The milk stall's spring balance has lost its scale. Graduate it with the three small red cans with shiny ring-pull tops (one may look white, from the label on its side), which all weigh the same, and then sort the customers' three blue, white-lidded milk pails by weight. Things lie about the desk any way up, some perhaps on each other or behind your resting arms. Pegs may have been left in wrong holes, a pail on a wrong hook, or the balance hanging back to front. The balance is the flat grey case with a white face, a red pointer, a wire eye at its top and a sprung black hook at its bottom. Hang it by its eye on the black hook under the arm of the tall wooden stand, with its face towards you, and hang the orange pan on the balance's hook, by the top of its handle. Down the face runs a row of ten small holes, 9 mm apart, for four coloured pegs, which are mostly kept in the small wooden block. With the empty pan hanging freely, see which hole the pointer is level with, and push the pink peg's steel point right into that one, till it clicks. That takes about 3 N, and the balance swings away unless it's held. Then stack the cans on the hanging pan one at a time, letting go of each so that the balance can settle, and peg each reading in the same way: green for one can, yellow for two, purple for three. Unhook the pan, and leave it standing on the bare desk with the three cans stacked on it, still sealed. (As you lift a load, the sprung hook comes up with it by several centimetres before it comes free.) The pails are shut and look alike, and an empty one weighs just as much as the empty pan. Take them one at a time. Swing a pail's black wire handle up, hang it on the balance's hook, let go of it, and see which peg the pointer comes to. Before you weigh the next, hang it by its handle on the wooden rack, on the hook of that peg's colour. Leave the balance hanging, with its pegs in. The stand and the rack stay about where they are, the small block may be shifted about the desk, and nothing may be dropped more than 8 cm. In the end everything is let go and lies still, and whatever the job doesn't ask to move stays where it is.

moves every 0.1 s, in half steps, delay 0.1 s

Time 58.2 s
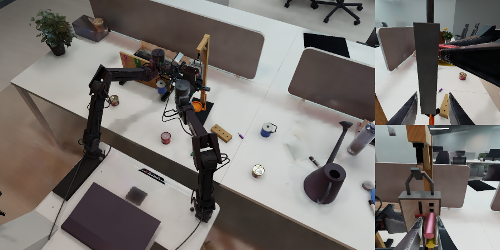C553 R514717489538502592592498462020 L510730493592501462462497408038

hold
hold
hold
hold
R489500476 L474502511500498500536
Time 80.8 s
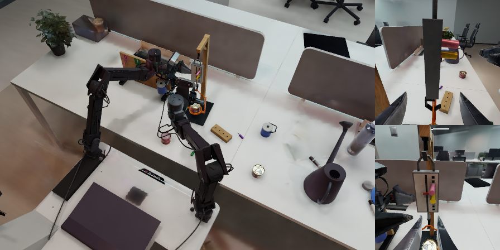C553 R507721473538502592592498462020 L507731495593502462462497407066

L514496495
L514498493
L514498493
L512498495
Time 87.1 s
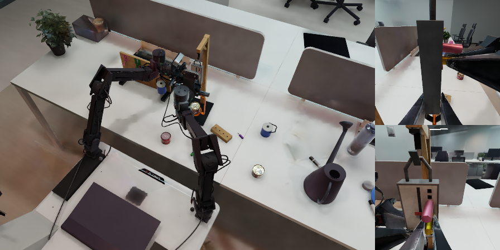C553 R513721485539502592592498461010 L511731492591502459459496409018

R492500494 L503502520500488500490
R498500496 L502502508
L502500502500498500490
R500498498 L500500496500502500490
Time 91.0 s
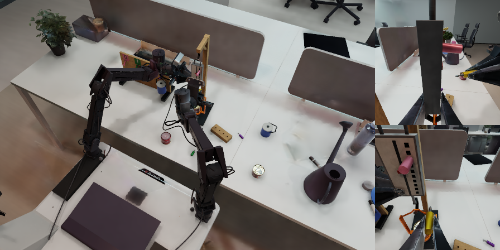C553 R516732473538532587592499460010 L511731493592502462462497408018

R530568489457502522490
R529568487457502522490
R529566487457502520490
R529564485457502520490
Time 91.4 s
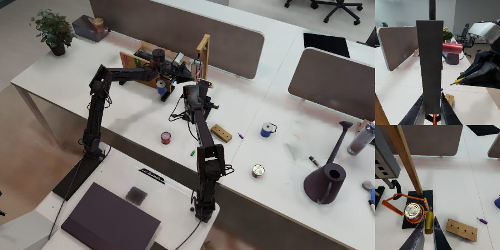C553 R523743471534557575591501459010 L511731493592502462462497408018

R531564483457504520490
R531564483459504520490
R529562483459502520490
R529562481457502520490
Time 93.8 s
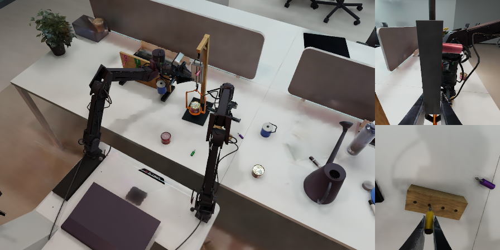C553 R544786464500600500587500451010 L511731493592502462462497408018

R496506490
R496506490
R498504490
R498502494
R498502496
hold
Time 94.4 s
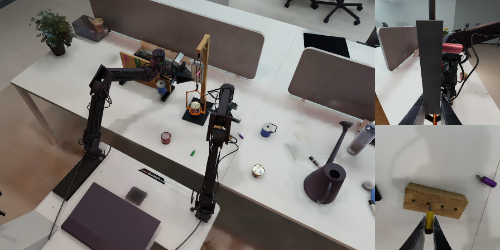C553 R544786463499600497587500451010 L511731493592502462462497408018

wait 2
R498504500
R494508500
R492512502
R494508504
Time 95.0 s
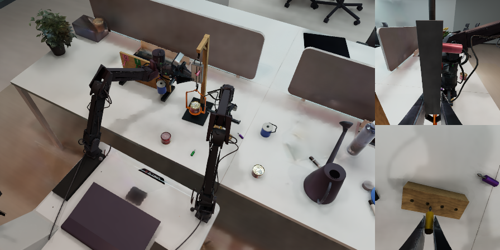C553 R544788462499600496587499451010 L511731493592502462462497408018

R498500506
R500496506
R500496504
R500496504
R500498504
R500498504
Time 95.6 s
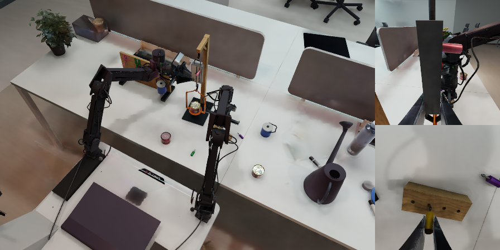C553 R543789462499600497587499451010 L511731493592502462462497408018

hold
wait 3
R500496502
R498496502
R498496500
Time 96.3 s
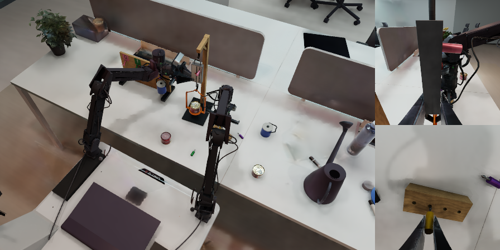C553 R543788463499600498587500451010 L511731493592502462462497408018

hold
hold
hold
hold
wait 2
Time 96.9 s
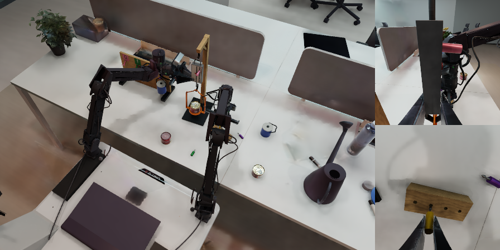C553 R543788463499600497587500451010 L511731493592502462462497408018

hold
R500502498
R498502498
hold
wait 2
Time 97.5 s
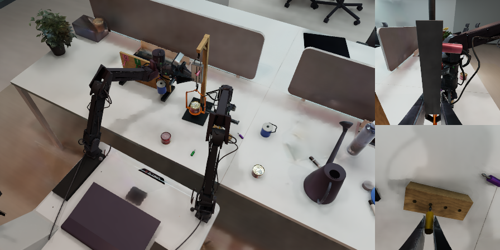C553 R542788463499600497587499451010 L511731493592502462462497408018

hold
R500508502
R500512502
R500516500
R500518500
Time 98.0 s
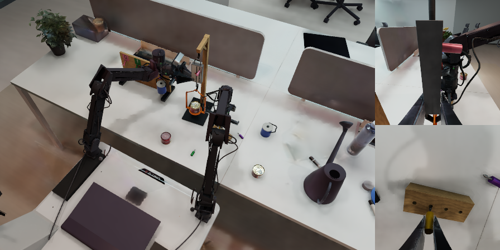C553 R542789463499600497587500451010 L511731493592502462462497408018

R500518500
R500516500
R500512500
R500506500
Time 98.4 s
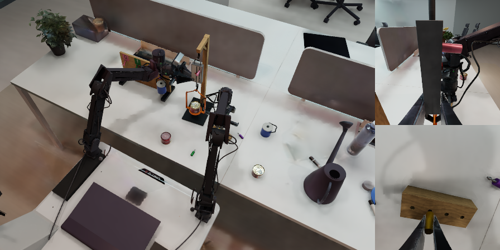C553 R542792463499600498587500451010 L511731493592502462462497408018

R500504500
R500504500
R500504500
R500504500
R500504500
R500504500
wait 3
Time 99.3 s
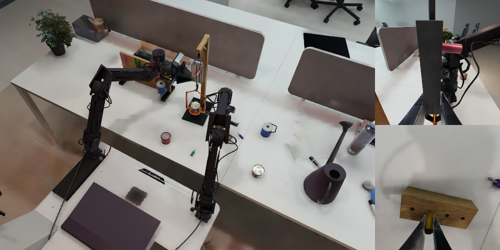C553 R543792463499600498587499451010 L511731493592502462462497408018

R498500500500500500514
R500500500500500500510
R500500500500500500507
hold
hold
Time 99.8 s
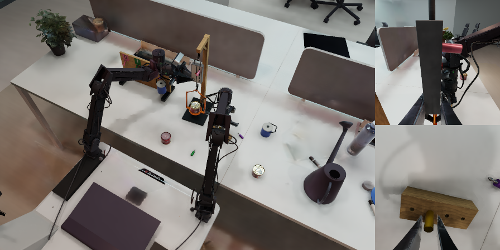C553 R543792463499600498587499451020 L511731493592502462462497408018

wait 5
R492474492504500496500
R485446485508500494500
R469454471523500487500
R460480456531502481500
R469498471527502485500
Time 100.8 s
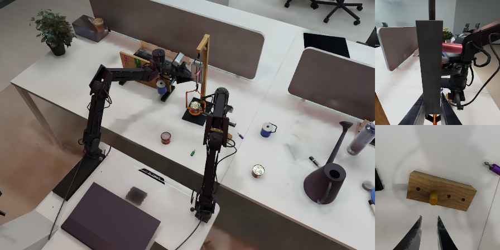C553 R536787455505600507588499452020 L511731493592502462462497408018

R471502481531504483500
R467504471535504479500
R471500477529504483500
R471498481531504483500
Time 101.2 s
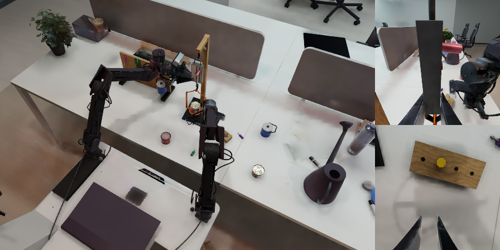C553 R529788448513597521588498452020 L511731493592502462462497408018

R469504471535506479500
R471500475529504483500
R471498479531504485500
R467500471537506482500
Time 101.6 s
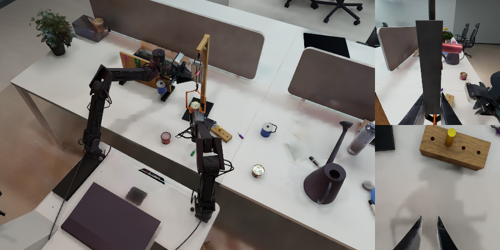C553 R522790441524589538587498451020 L511731493592502462462497408018

R471500473529504485500
R473498477531506485500
R465498468537508482500
R471498471531506485500
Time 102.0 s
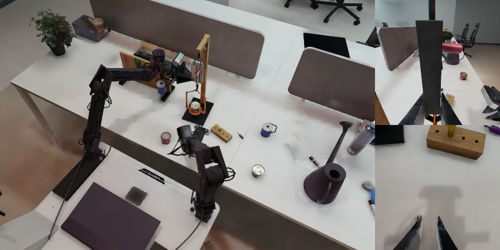C553 R515792434531580551587497452020 L511731493592502462462497408018

R477496477531508485500
R475494477531508485500
R475498473529506487500
R489496481522508491500
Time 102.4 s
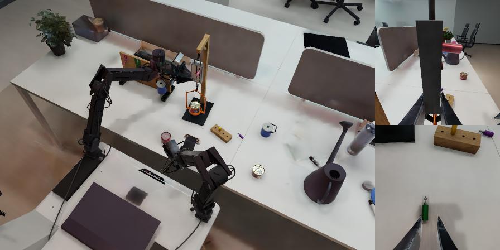C553 R508793428538568563587497451020 L511731493592502462462497408018

R491496488520508493500
R491496488518506493500
R495496488516504493500
R496494490514504493500
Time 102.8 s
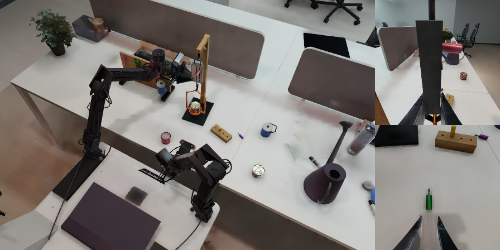C553 R504793424541560569587498450020 L511731493592502462462497408018

R498494492512504493500
R498496490510504492500
R498496492512504493500
R498494492512504493500
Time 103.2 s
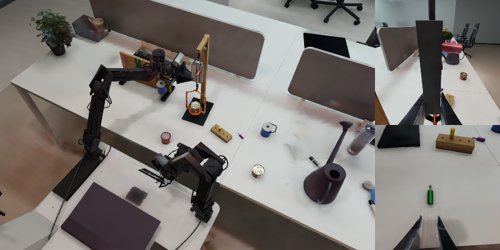C553 R502794422543555572586498450020 L511731493592502462462497408018

R502492496510504494500
R506492500506504496500
R506492502504502496500
R506492502504502496500
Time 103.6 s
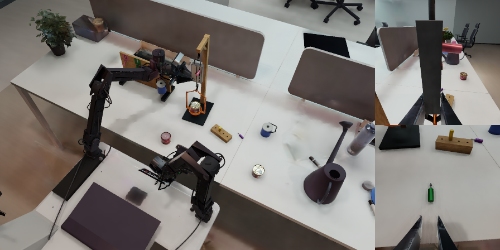C553 R502794421544553573586499449020 L511731493592502462462497408018

R506494502504502496500
R506494502504502496500
R506494502
R504496502
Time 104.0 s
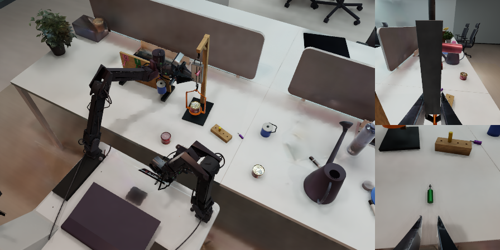C553 R502793421545552573586498448020 L511731493592502462462497408018

hold
hold
hold
R507514516502496500500
R515524531502494500500
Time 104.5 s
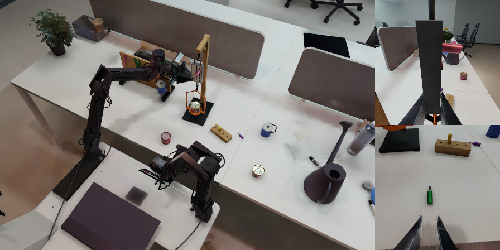C553 R503793422545551573586498448020 L511731493592502462462497408018

R510526536500490500500
R497516524500490502500
R495512520498492502500
R501514520
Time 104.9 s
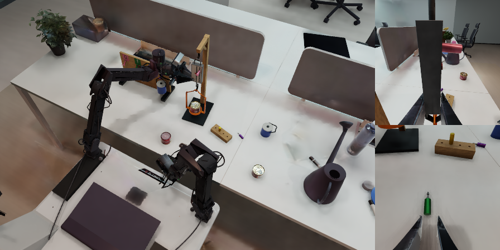C553 R506797427544549575587498450020 L511731493592502462462497408018

R501516518
R499514516
R497512514
R497512514
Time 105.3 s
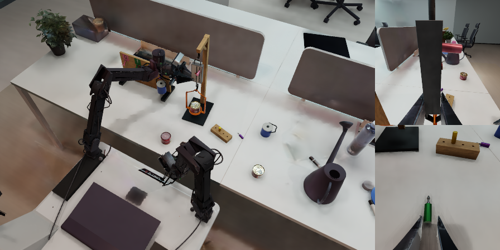C553 R508799430544550575587497450020 L511731493592502462462497408018

R499512514
R499512514
R496508510
R492506504
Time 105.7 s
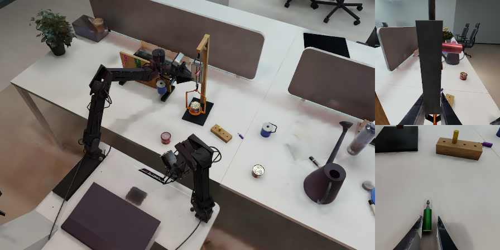C553 R509800432544549575587497450020 L511731493592502462462497408018

R492506500
R494506500
R494506500
R494506500
R492506500
R494506500
